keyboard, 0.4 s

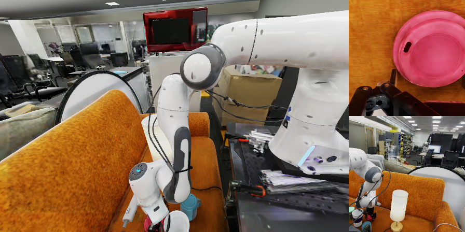R -81 719 327, 17 98 -3, 21 0 98, 88. Camera 718, -2 46 89, 100 4 0

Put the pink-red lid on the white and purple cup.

> a10 r1 w3 x4
